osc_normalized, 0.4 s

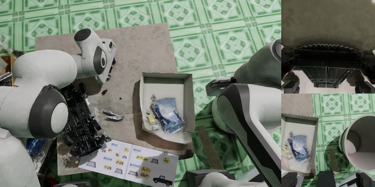R 333 -314 328, 1 -2 -100, 1 -100 2, 78. L 587 112 14, -9 -25 -96, 94 -34 0, 73. Camera 150 -1 989, 29 -2 -96, -8 -100 0

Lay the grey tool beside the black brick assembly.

[-0.039, -0.103, 0.276, 0.000, 0.000, 0.000, -0.99, -0.026, -0.023, 0.093, 0.033, -0.007, -0.002, -0.86]
